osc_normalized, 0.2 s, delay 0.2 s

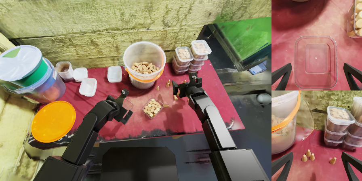R 578 -222 123, 92 17 -35, 22 -97 10, 94. L 442 93 63, 37 -29 -88, -62 -79 0, 98. Base. Camera 218 24 654, 49 0 -87, -1 -100 0

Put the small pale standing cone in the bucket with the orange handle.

[-0.064, 0.187, -0.211, 0.043, 0.109, 0.291, -0.53, 0.049, 0.318, 0.169, -0.050, -0.148, 0.215, -1.00, 0.000, 0.000, -0.004]
